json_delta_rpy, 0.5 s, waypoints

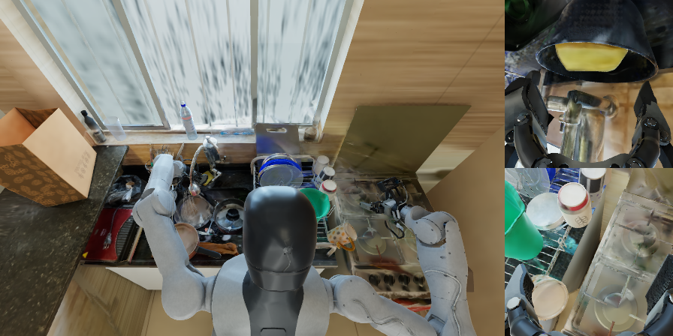R 361 -440 441, 76 34 -56, 41 -91 -1, 121. L 617 346 239, 36 -43 -83, 62 77 -13, 91. Camera -121 43 1246, 62 1 -78, 1 -100 0

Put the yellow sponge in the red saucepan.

{"left": {"position": {"x": 4.6, "y": -2.2, "z": -2.4}, "rotation": {"roll": -1.3, "pitch": -0.8, "yaw": -0.1}, "grip": 0.77}}
